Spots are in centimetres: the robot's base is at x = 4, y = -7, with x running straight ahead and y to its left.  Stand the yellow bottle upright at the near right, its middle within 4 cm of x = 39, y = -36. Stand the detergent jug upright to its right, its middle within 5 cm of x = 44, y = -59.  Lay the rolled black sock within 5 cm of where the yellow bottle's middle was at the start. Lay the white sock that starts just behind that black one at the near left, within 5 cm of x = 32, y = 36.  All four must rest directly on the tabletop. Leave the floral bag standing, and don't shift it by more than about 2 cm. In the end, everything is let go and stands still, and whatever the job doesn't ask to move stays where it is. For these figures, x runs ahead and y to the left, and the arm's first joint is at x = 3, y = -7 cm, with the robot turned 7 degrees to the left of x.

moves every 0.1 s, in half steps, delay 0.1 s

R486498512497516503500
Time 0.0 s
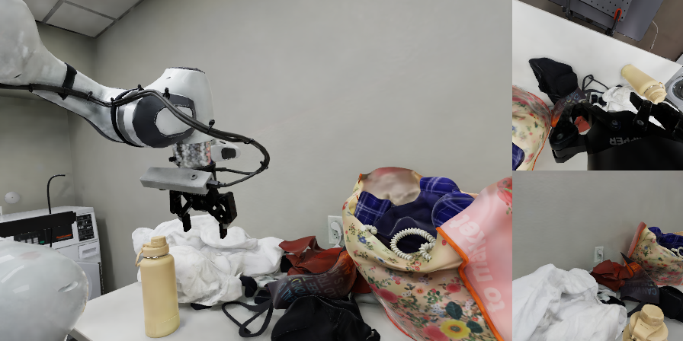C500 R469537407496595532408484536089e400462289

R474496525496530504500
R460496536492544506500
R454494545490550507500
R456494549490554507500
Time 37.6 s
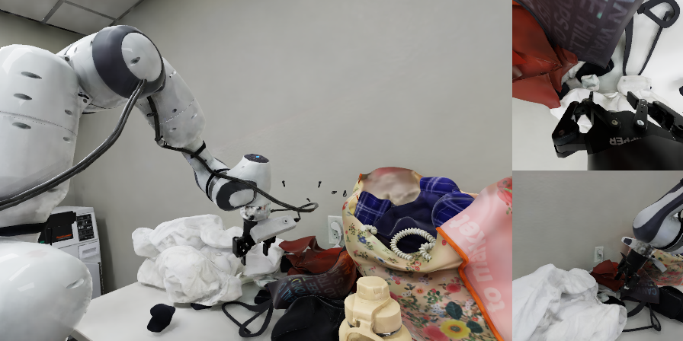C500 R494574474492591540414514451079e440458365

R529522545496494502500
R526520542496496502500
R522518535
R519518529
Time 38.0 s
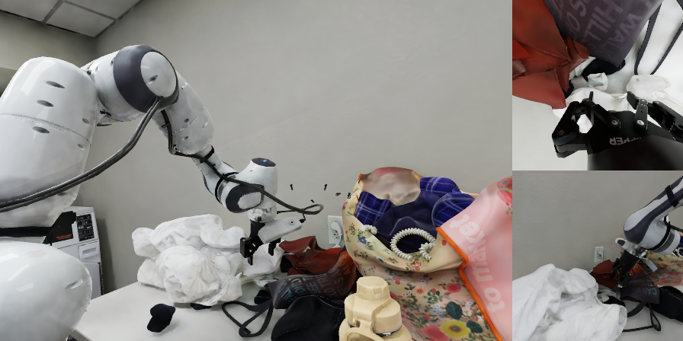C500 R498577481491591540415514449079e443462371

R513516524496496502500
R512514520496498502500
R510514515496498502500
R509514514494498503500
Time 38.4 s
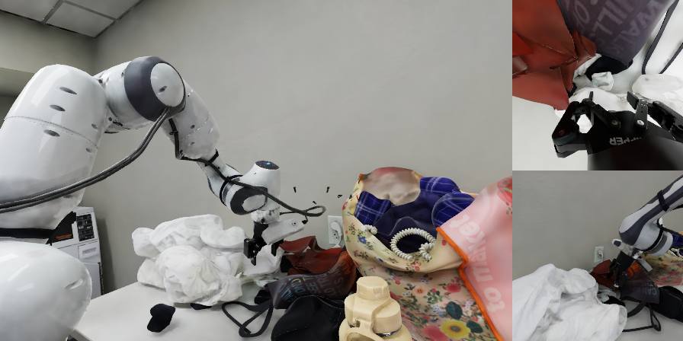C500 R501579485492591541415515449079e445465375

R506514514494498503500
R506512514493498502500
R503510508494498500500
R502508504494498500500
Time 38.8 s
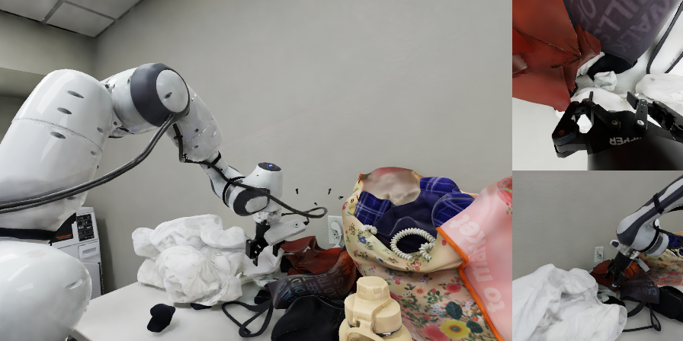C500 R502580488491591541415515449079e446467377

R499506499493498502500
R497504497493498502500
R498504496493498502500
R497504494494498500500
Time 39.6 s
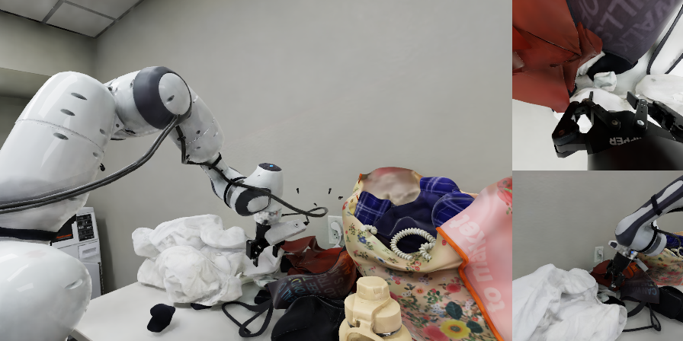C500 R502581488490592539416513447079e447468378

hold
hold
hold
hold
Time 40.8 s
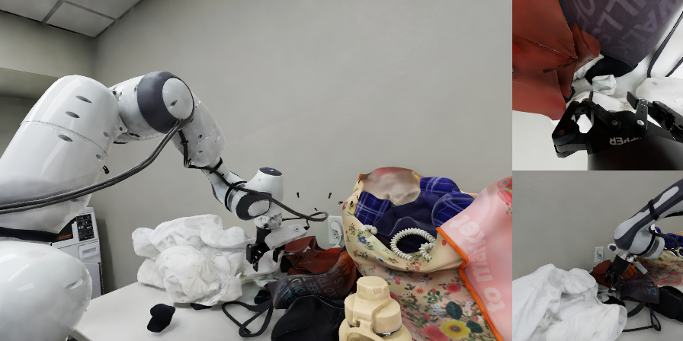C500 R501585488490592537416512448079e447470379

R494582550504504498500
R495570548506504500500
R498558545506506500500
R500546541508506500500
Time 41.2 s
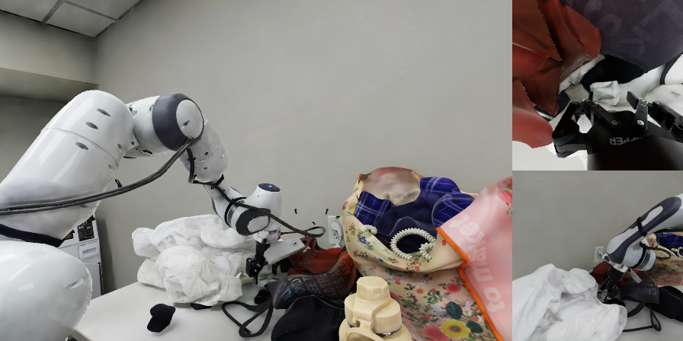C500 R500599492490593535416511447079e450477386

R499536538508504500500
R498526531508504500500
R498520528508504500500
R501510523507504501500
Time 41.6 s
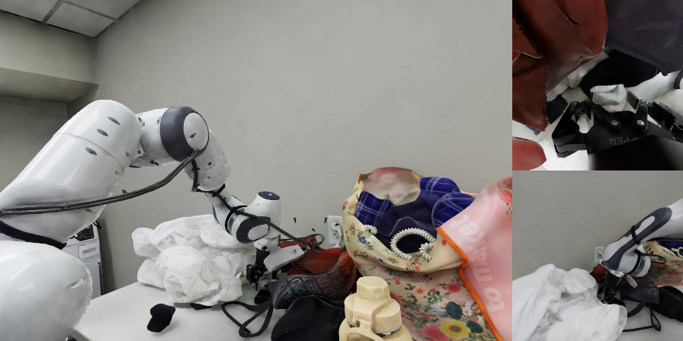C500 R500604495491593535415511448079e451482389

R499506518507504501500
R499502516507504501500
R498500514507504501500
R499500513506504500500
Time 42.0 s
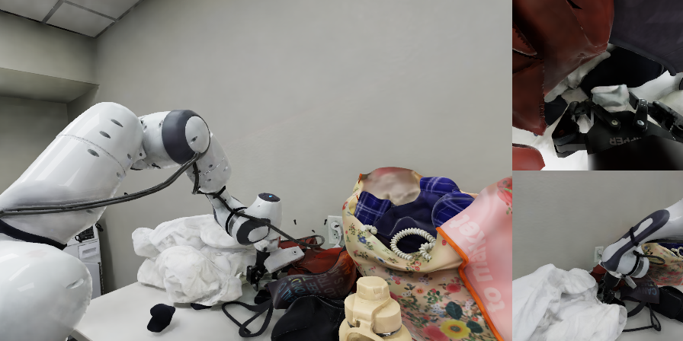C500 R500605496491593536415511448079e451483390

R499500513506504500500
R499502510506502500467
R499502507504500498467
R500502503503500500470
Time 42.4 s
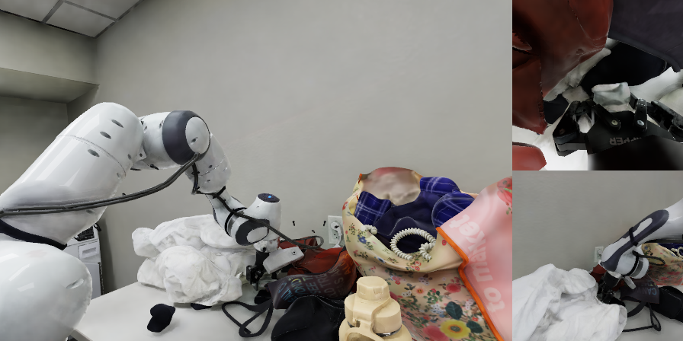C500 R500605498491592537414512450071e451483390

R500502500501498499480
R503502497500498500487
R503502497500498500487
R503502497500498500487
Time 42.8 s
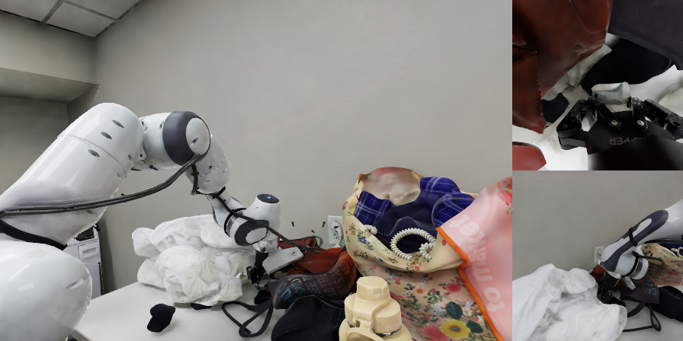C500 R500605498491592538414513450059e451483391

hold
hold
hold
hold
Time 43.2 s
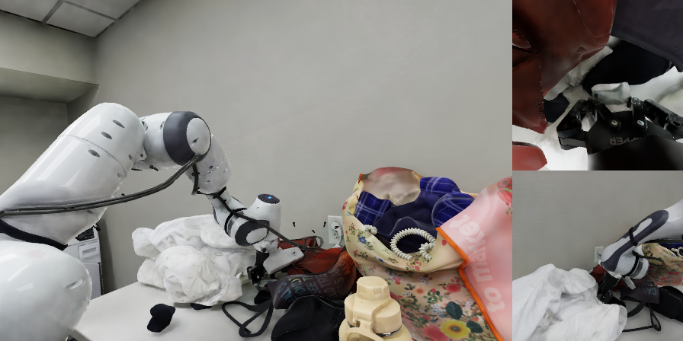C500 R500605498491592539415513450059e452483390

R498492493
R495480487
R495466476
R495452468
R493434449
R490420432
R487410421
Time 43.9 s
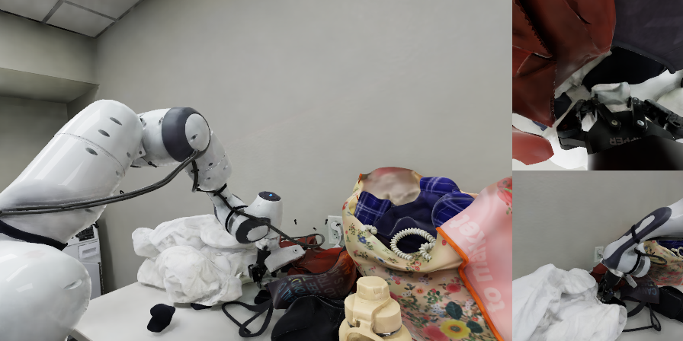C500 R501602496492592539415514450059e451481388

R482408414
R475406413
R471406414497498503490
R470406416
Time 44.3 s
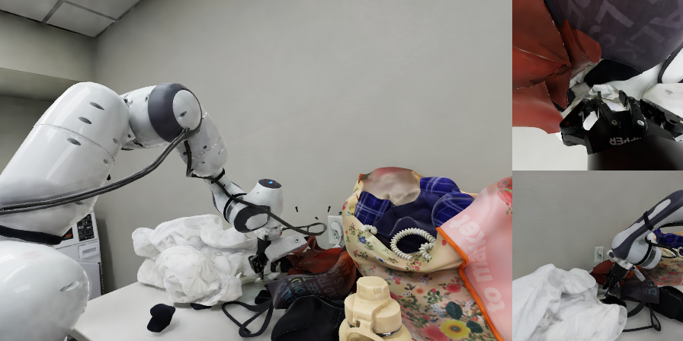C500 R502591489492591540414515450046e449472381

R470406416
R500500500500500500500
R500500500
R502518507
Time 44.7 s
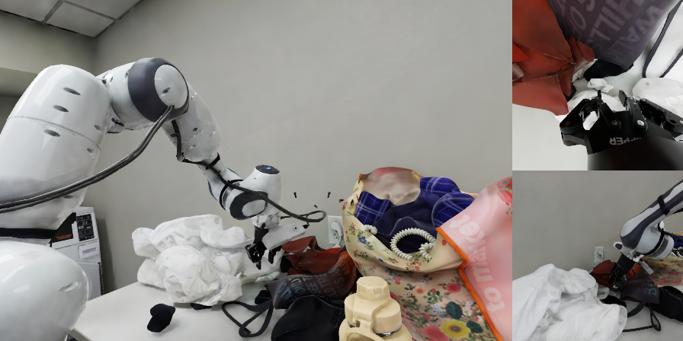C500 R501582484492591541415515450046e446465375

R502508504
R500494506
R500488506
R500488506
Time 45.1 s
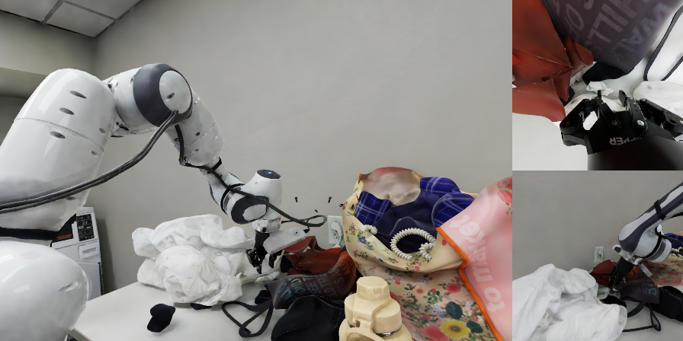C500 R501585484492591540415514450046e447467376

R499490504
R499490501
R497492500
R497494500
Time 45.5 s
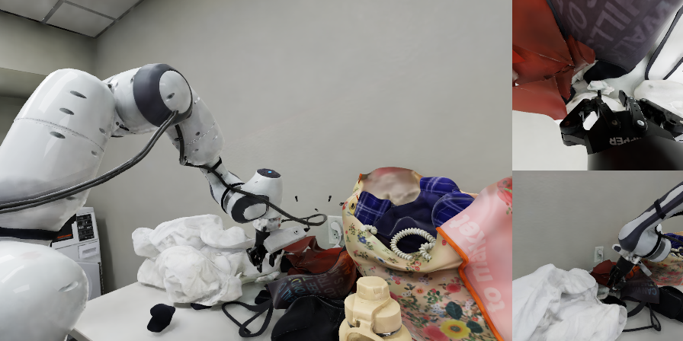C500 R501585484492591540415515450046e447467376

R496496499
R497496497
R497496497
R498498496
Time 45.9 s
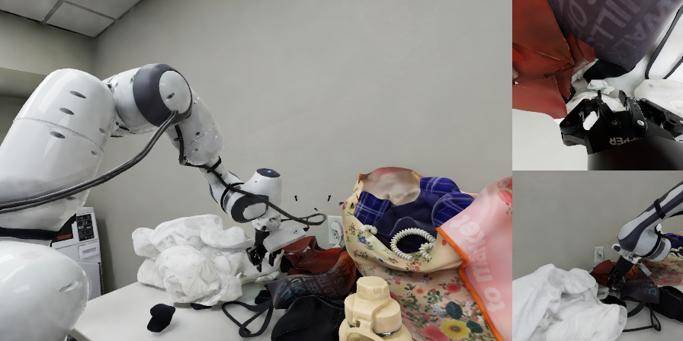C500 R501584485492591541415515450046e447467376

R498498496
R500500494
R500502494
R500502494
R493498502496498502500e499500501
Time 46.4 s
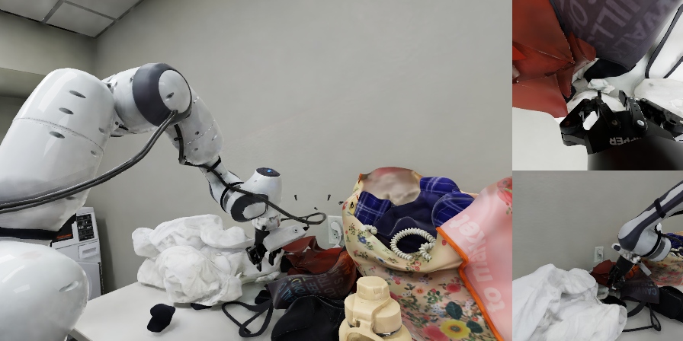C500 R501584485492591541415515450046e447467376

R482486519489490503500e497508511
R473472535476480502500e496516524
R474458539462474499500e494528538
R491452533450478494500e494538550
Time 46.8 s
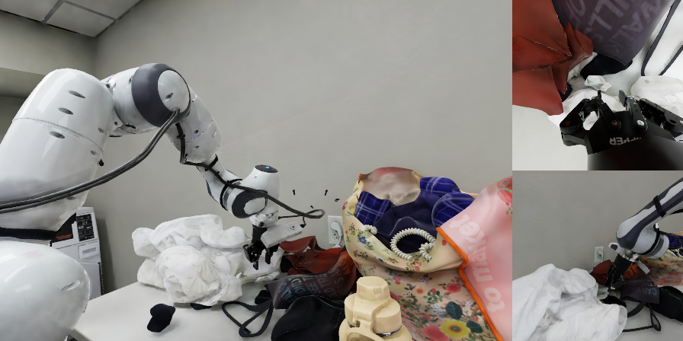C500 R497581486489593535417511445046e446467377

R512458520449484487500e497544555
R527476512459492485500e501546554
R530498509471496489500e505540544
R527512509483498495500
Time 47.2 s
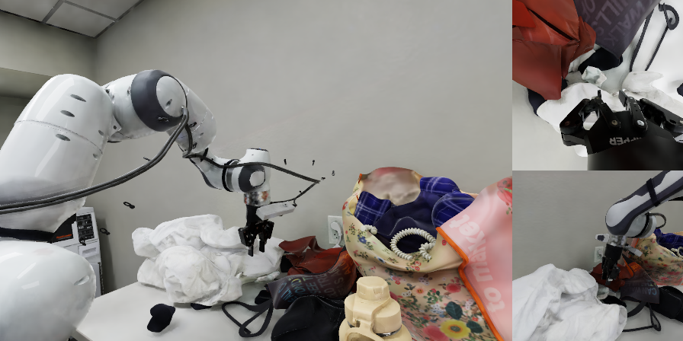C500 R495573488491599514422502437046e444469380

R524518506490498496500
R520518505491498497500
R517514505494498497500
R513510507494498497500
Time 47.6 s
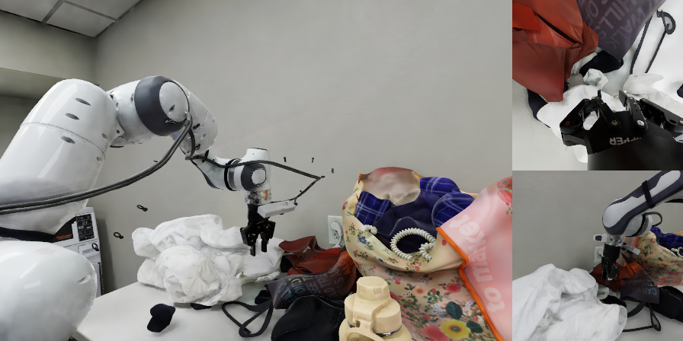C500 R496573488493599510423501437046e444470382

R512508508
R507504507
R503502506
hold
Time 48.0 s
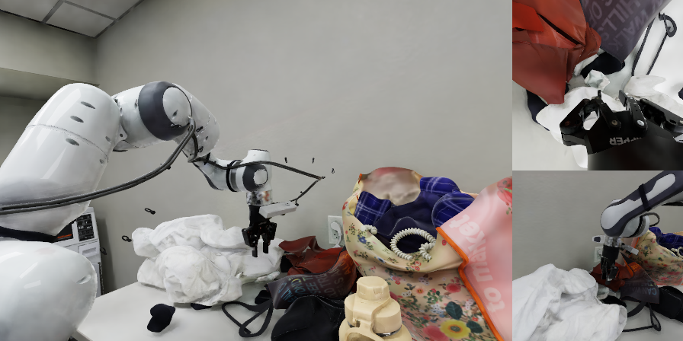C500 R498575489494599508423500436046e445473384

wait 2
R498498496
R498498496
R498498496
R498498496
R498498496
R497498497
R497498497
R500508497506512497540
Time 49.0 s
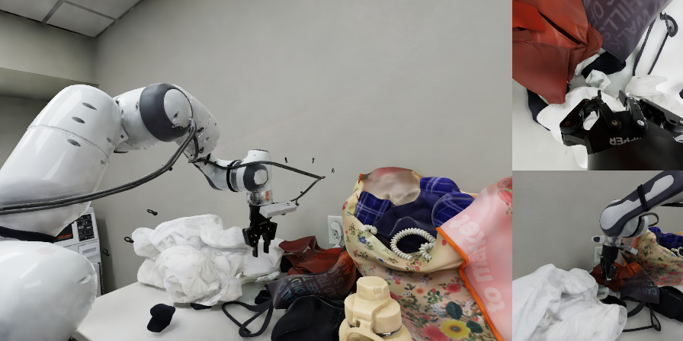C500 R498575490494600508423500436046e445473384

R503518500513524495540
R506526503520534491540
R503532500521540490531
R500532497524542490522
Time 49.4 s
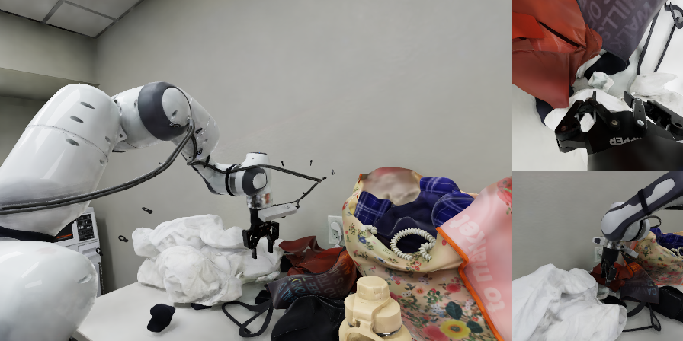C500 R500577490497599511418504443066e444473384

R498528496525542491514
R494518494520530494505
R496514493518528495500
R497510494517526497500
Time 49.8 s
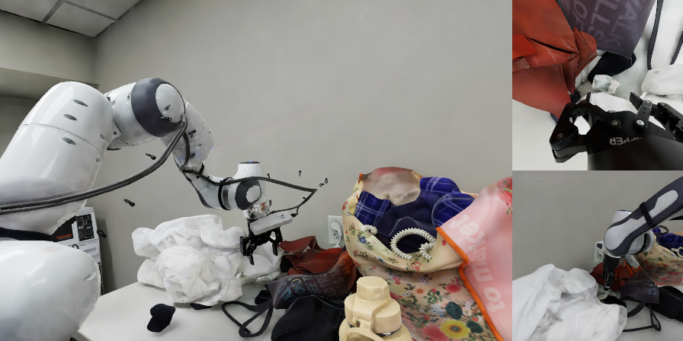C500 R501582491507598521409515461089e441471384

R500510497518528495500
R498508496514520497500
R498508496514520497500
R498510496517522497500
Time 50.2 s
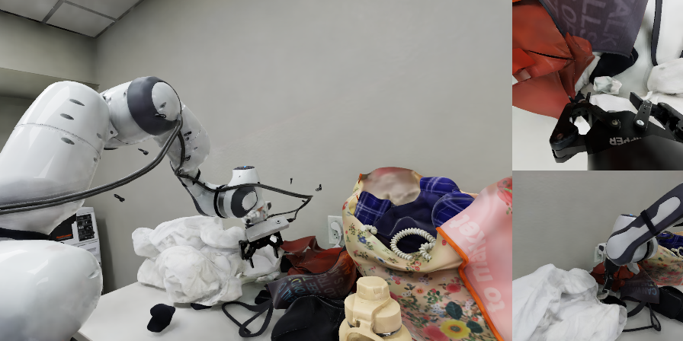C500 R502584491513596525406520473089e440470384

R500510497517524497500
R498508496513518498500
R497504494508512500500
R498500496506506500500
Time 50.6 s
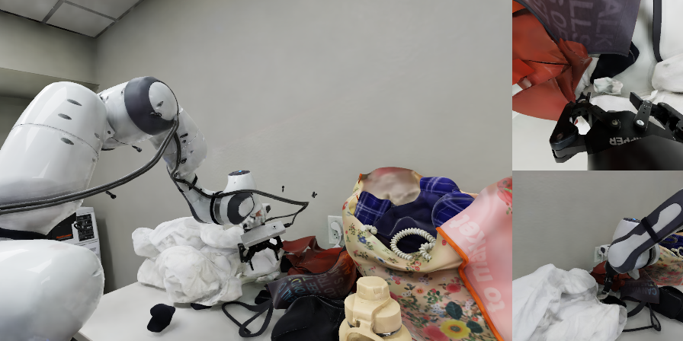C500 R502586491517594529404523482089e438470384

R500498497506504500500
R500498497506504500500
R500498497506502500500
R497498497
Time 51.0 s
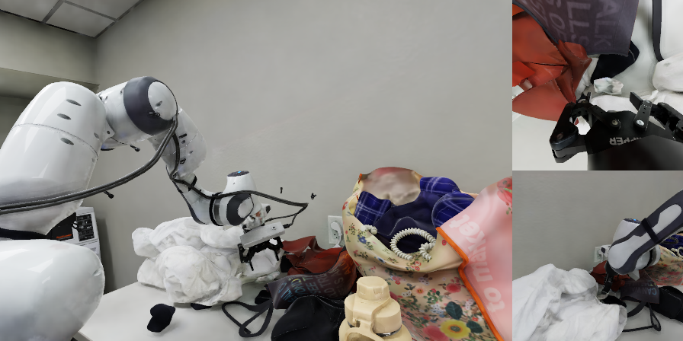C500 R502586491518594530404523484089e438470384

R497498497
R497496497
R499496499
hold
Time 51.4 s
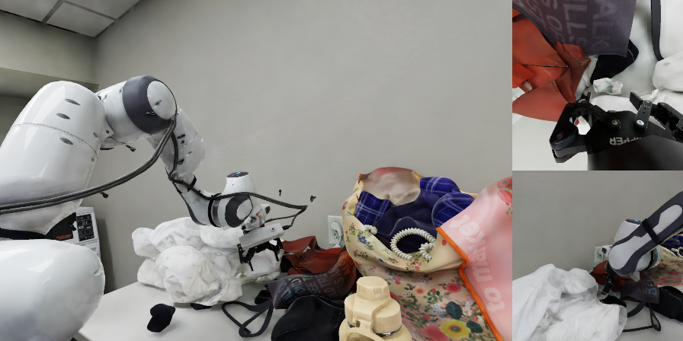C500 R502586491518593531404523486089e437470384

hold
hold
hold
hold
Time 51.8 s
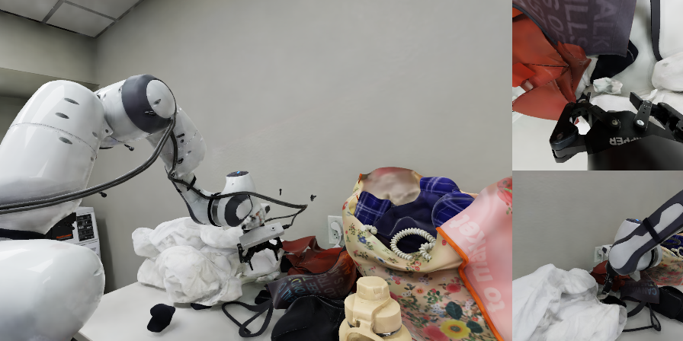C500 R502586491518593531404523485089e437470384

R504520507
R507538513
R512556520
R516566526
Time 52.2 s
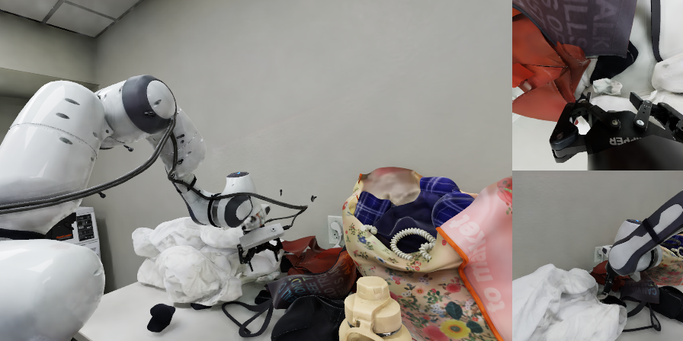C500 R502587490518594531404523485089e438470384

R515556528
R515552534
R515546536
R514536535
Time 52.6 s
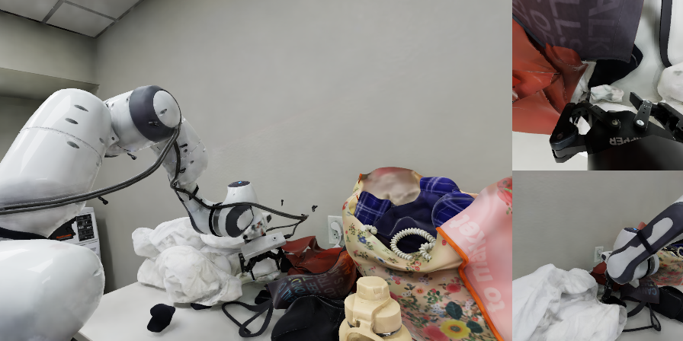C500 R502594490518594530404523485089e438474388

R515536534
R513534532
R513532532
R511526529
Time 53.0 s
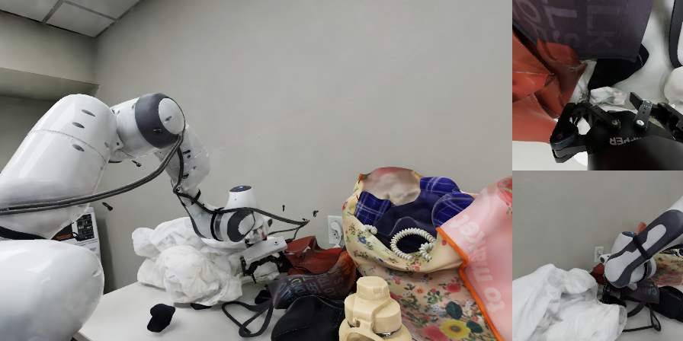C500 R503598492518594530404524484089e439477390

R511526529
R511526529
R511526527
R509524525
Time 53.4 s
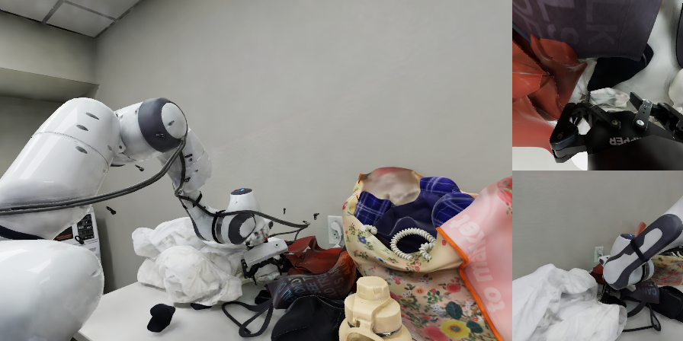C500 R504600493518594530404524484089e440479391

R509524525
R508520524
R508516524
R508514521
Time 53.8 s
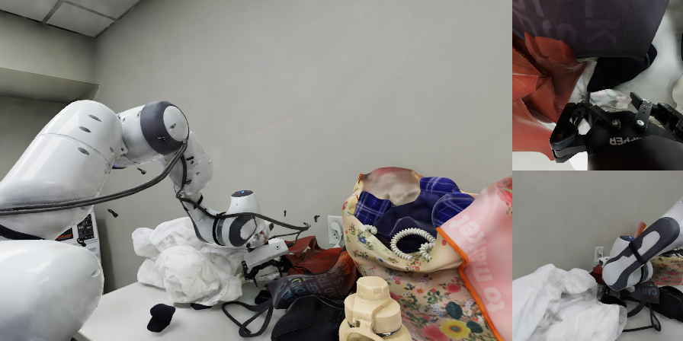C500 R504602494518594530404524484089e441480392

R508512521
R506512520
R506512520
R506512517
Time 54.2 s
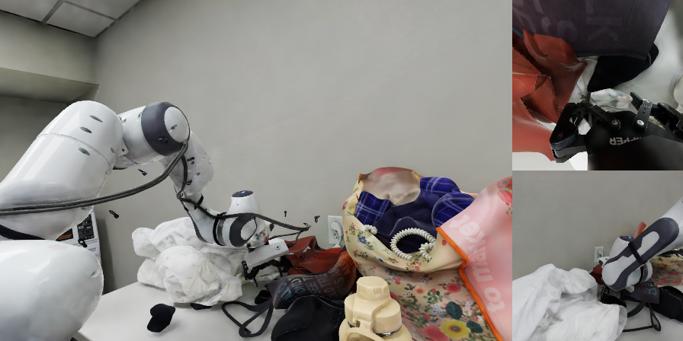C500 R504602494518594530404524485088e441480392

R505510513
R503506508
R500502506
hold
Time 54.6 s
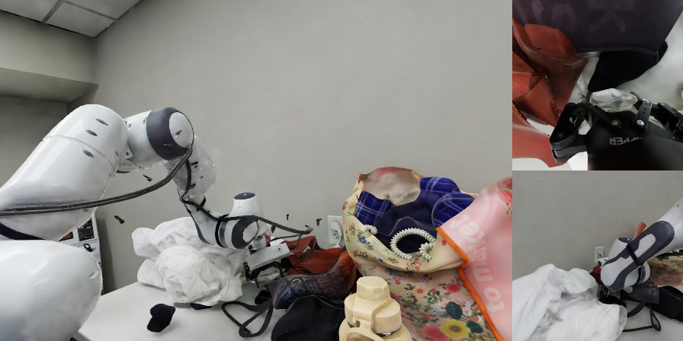C500 R505603496518593531404523485088e442482394

R499496499
R498498496
R498498496
R498498496
R498498496
R498498496
R498498496
R498498496
R498498496500502500467
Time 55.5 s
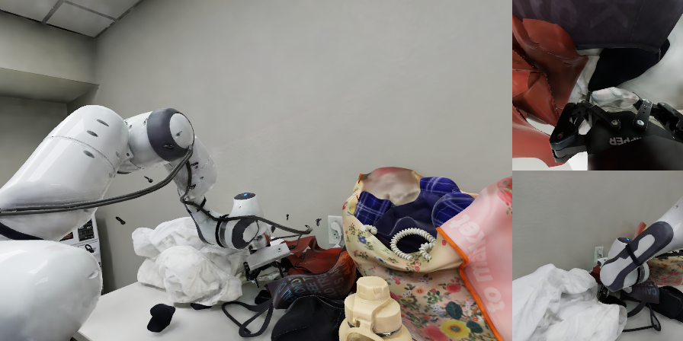C500 R505603497518593531404523485088e443483394

R498498496500502500467
R498498496500502500470
R498498496500502500480
R498498496500502500489
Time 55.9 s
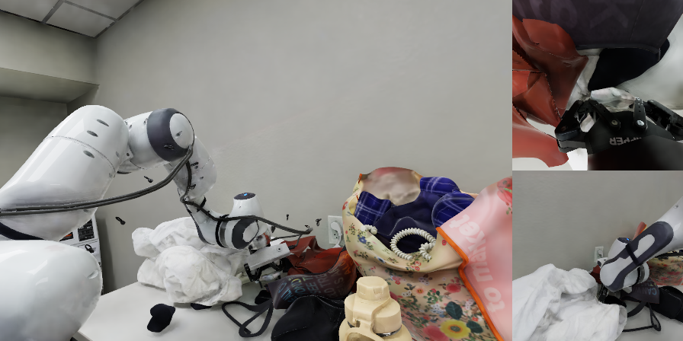C500 R505603497518593531404523485062e443483394

R498498496
R498498496
R498498496
R498498496
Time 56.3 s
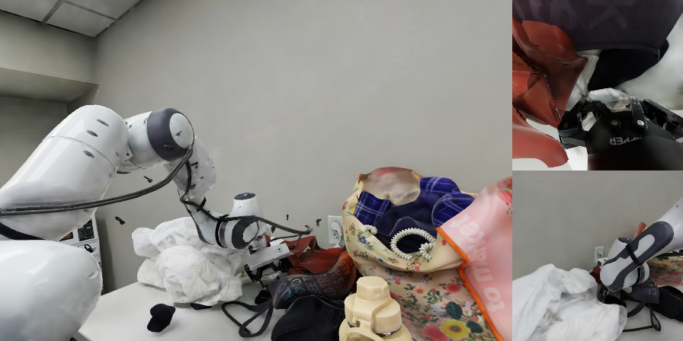C500 R505604497518593531404523485056e443483394

hold
hold
hold
hold
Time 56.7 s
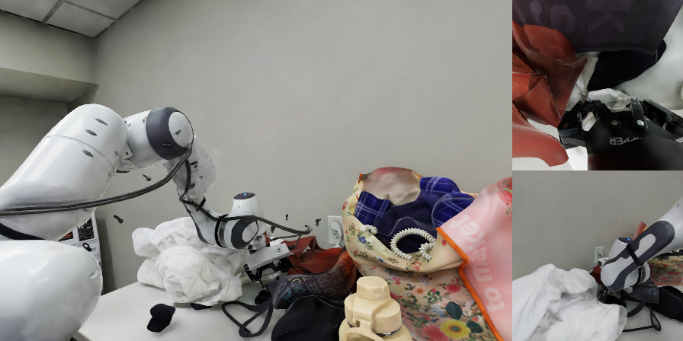C500 R505603496518593531404523486056e442482393

hold
hold
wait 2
R500500503500498500476
R500500503500498500476
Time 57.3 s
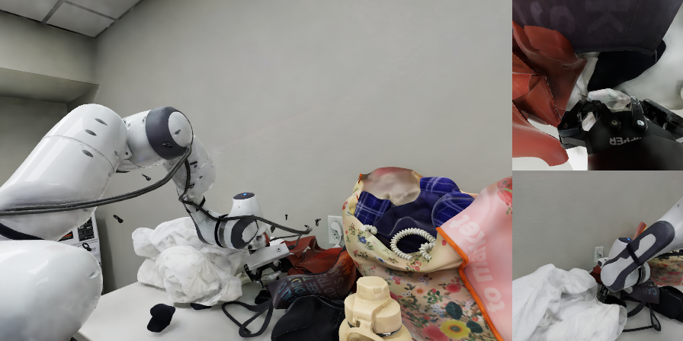C500 R505603496518593531404523486056e442482393

R500500503500498500479
R500500503500498500487
R500500503500498500487
R500500503500498500487
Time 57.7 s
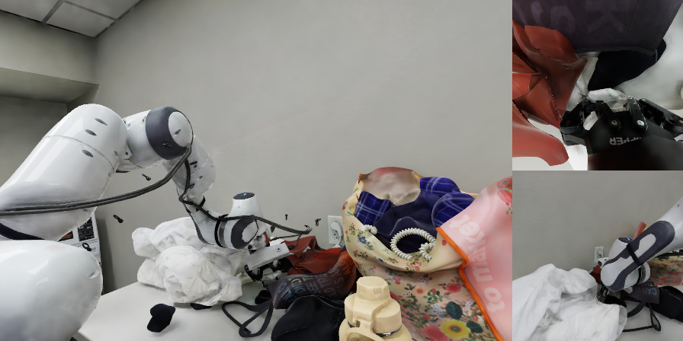C500 R505603496518593531404523486045e442482393

R500500503
R500500503
R501500501
R500500503
R500500503
R500500503
R500500503
R501500501
R501494496
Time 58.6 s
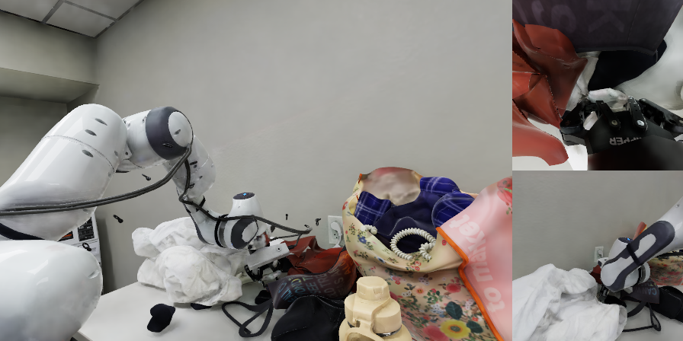C500 R505603496518593531404524485045e442482393

R504488490
R507482484
R507474479
R505470469
R501466462
R499464458
